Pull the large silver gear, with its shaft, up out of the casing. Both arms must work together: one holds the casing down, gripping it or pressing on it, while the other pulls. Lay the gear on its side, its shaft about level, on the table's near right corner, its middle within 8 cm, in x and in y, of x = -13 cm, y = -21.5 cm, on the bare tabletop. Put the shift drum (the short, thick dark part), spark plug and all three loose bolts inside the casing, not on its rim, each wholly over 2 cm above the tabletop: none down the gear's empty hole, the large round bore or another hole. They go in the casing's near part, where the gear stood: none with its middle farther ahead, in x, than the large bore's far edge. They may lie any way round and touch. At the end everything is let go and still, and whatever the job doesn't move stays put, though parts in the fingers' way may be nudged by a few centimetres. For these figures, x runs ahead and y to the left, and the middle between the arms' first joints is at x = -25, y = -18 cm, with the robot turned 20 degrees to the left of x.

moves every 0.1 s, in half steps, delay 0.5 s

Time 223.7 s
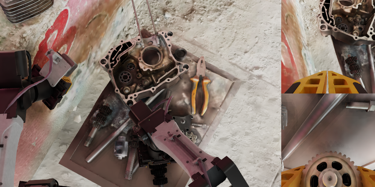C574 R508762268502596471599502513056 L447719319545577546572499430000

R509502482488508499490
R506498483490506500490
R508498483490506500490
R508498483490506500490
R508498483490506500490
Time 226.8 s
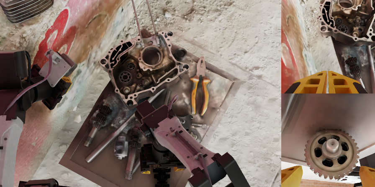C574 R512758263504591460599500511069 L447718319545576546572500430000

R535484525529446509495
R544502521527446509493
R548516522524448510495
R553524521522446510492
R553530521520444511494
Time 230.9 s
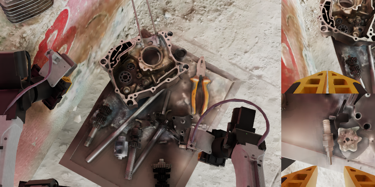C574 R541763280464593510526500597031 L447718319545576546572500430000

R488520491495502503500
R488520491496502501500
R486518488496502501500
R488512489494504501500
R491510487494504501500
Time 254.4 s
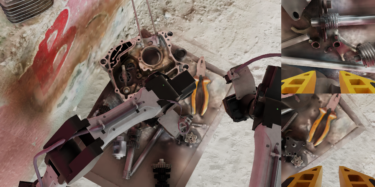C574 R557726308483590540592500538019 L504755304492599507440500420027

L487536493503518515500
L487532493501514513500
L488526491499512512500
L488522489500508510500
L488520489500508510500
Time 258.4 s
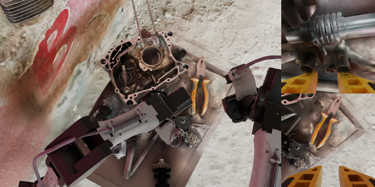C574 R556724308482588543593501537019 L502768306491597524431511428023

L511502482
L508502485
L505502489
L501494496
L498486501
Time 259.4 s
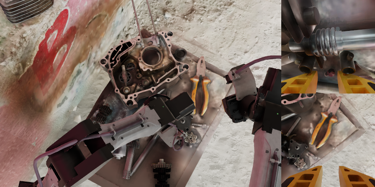C574 R556724308482588543593501537019 L504768304490596525432512427023

L504474515
L505478512
L505480512
L505480512
L505480512
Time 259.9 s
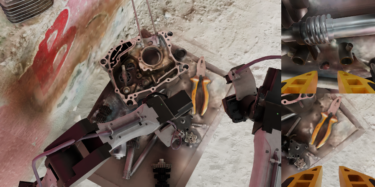C574 R556724308482588543593501537019 L501767305488597523433509427023

L508484510
L505490505
hold
hold
hold
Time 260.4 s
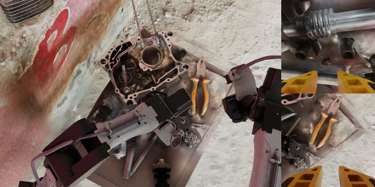C574 R556724308482588543593501537019 L501766305489597523433510427023

hold
L499510498
L495520497
L491530494
L488536491
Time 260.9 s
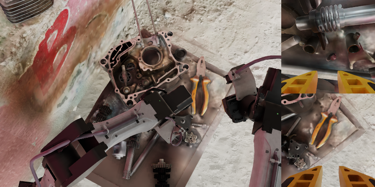C574 R556724308482588543593501537019 L502764306490597523433511427023

L483538486497500505500
L482540487496500507500
L484542488496500507500
L482544487496500507500
L481546485496500509500
L479548485494500509500
L481546485494500509500
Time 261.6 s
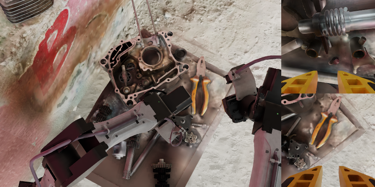C574 R556724308482588543593501537019 L503766307493597525433514427023

L481544485493500511500
L479542485493500511500
L481542485493500511500
L479542485493500511477
L481542485493500511477
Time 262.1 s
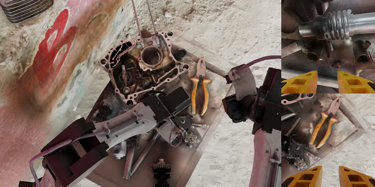C574 R556724308482588543593501537019 L503767307494596526433516427023

L482536487494500509494
L490520491497500505500
L493512494
L493512494
L493512494
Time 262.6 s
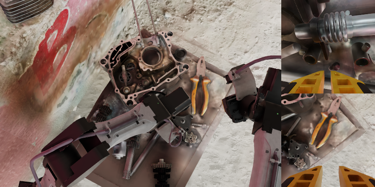C574 R556724308482588543593501537019 L502769307493597525433514427003

L493512494
L493512494
L493512494
L493512494
L493512494
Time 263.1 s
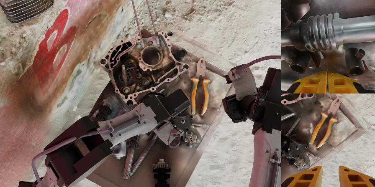C574 R556724308482588543593501537019 L502770306491597524433512427000

L493512494
L493512494
L493494494
L493474494
L495456497500500502516
L500440500502500500516
L511434507506500493529
L518434513509500490519
L516444512506500491510
L516456510506500491500
L518460513506500491500
L518462513506500491500
L518462513509500490500
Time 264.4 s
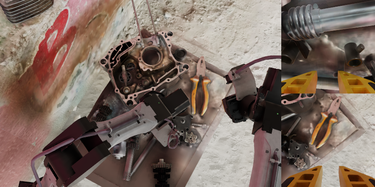C574 R556724308482588543593501537019 L499768304486597521432506427028

L518462513509500490500
L516466510506500491500
L512476509506500493500
L503490503
hold
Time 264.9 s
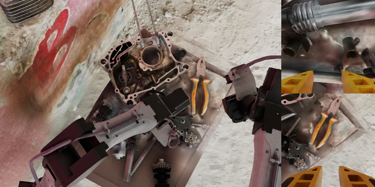C574 R556724308482588543593501537019 L499766304486597521432506426033

hold
hold
L493502496496512509500
L487502493490522516500
L487502495488532522496
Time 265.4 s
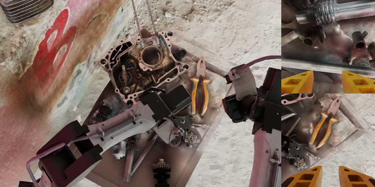C574 R556724308482588543593501537018 L501761306491597524433512427033

L492506500488538522500
L490516500488542526494
L486524497487542530500
L484528496490542533500
L482528498492542533500
L484528498493544535495
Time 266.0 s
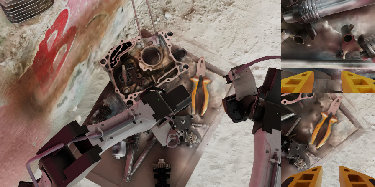C574 R556724308482588543593501537018 L499759304487597521426504433031

L484528496495544536495
L490524500497534528500
L491520502497522520500
L493518502499512514500
L496520501499508512500
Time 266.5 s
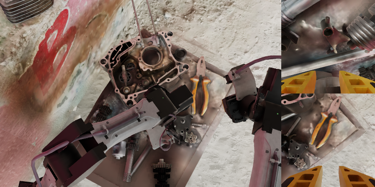C574 R556724308482588543593501537018 L496760304477595519413488452026

L496520499498506510500
L496520499498504510500
L496518499498502508500
L498510500
hold
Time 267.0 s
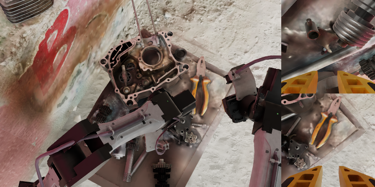C574 R556724308482588543593501537018 L495761303471593522408479466023

hold
hold
hold
hold
L499504496
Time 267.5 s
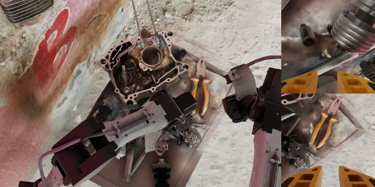C574 R556724308482588543593501537018 L494763303467592522409475468023

L500508492
L500518492
L498524493
L493524494
L489524493
L488528491
L488530491
L486530490
L486528490
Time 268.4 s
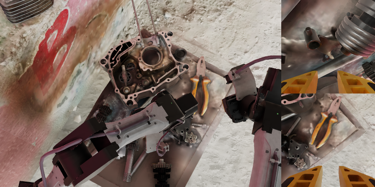C574 R556724308482588543593501537018 L495764303468592523408476469023

L486524490
L486522490
L488518491
L488516491
L488516491
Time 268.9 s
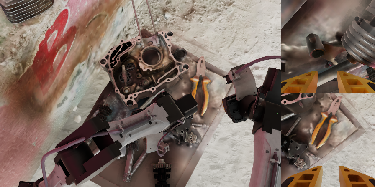C574 R556724308482588543593501537018 L496767303468592523408476469023

L488514491
L488514491
L489510493
L495506497
L497504497
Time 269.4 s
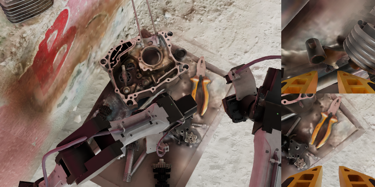C574 R556724308482588543593501537018 L495768303468592523408475469023

L497504497
L497504497
L500504500
L505504505
L508504508499502496500
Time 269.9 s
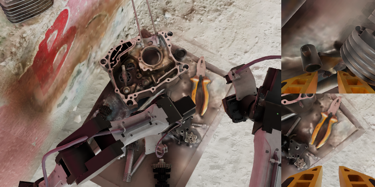C574 R556724308482588543593501537018 L494769303467592523409475469023

L514506512500502492500
L516506512501504486500
L519506513503508480500
L519508507501510478500
L515508499497510477500
L515508496495512476495
L514508493495512478495
L510506492492510482500
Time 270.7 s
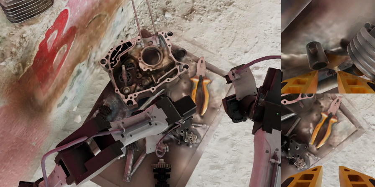C574 R556724308482588543593501537018 L496770304470592526408479468022

L509506490491508486500
L507506489488508489500
L507506489490506491500
L507506489488506491500
L507506489489504493500
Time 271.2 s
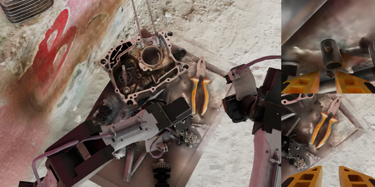C574 R556724308482588543593501537018 L499770306484593534404494472017

L507506489489504493500
L507506489489504493500
L507506489489504493500
L507506489489504493500
L507506489489504493489
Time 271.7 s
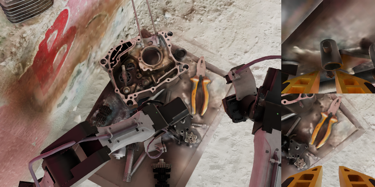C574 R556724308482588543593501537018 L499770306488593534404497473017

L507506489489504493489
L503506488489504495500
L501506488488504497500
L501504488490504498500
L501504488490504498500
L500504490490504498500
L500504490490504498500
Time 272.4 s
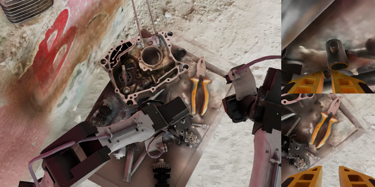C574 R556724308482588543593501537018 L500770306490593534404499474008

L502504490490504498500
L502504490490504498500
L502504490490504498500
L502504490490502498500
L502504490490502498500
L502504490491502496500
L502480490491500496500
L500454490489498495500
L504416493490494491500
L520380509498490483500
L532352522506486477500
L534340531511482474500
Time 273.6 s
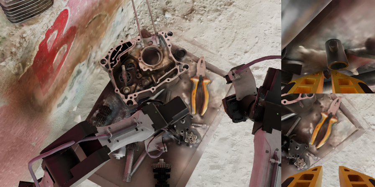C574 R556724308482588543593501537018 L500770306490594534403499474008

L521346540509476471500
L511354548507472471500
L498382565508464469500
L494406577508460467500
L484444581506458466500
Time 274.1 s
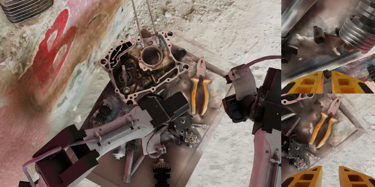C574 R556724308482588543593501537018 L497758302486596523404493472008

L480472582506460468500
L487482561504470474500
L488500559503472478500
L487516561503472480500
L485522554502474484500
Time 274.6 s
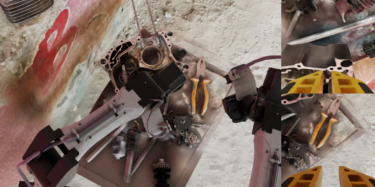C574 R556724308482588543593501537018 L496740311493598521412504452008

L476534550499472485500
L479534553502472484500
L482522541501476488500
L483522537501476488500
L487520536501478486500
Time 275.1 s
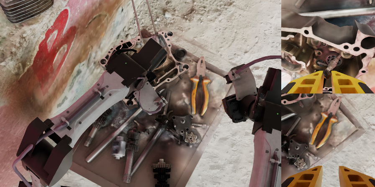C574 R556724308482588543593501537018 L492741325504597523426518436008

L487518536501478488500
L487518530500478490500
L491514527502480490500
L492510525502482490500
L490508522502482490500
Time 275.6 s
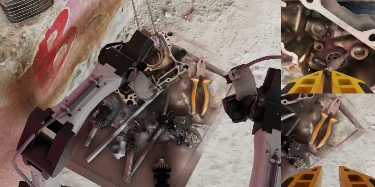C574 R556724308482588543593501537018 L488748333508597525438524425008

L493504519504486493500
L496504516503486495500
L498506516504484493500
L496508517504482491500
L494508517502482492500
